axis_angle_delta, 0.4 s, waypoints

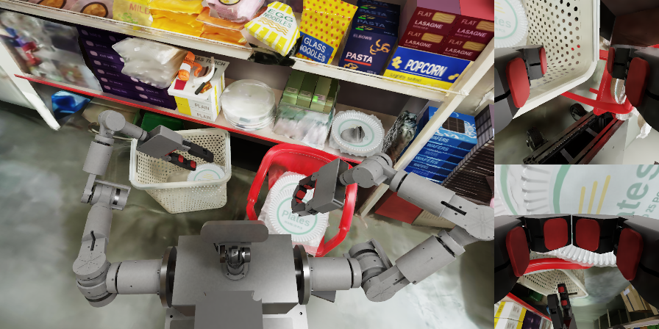R 329 -239 500, 15 41 -90, -95 31 -2, 1. L 560 160 454, 5 -69 -73, -11 -73 68, 106. Camera -191 -7 1616, 53 -3 -84, -2 -100 2

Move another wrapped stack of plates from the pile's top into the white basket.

right position: 0.0 0.0 0.0; gripper: 0.0
left position: -9.2 -5.5 7.1; rotation: -0.74 0.44 -0.51 12.3; gripper: 10.6
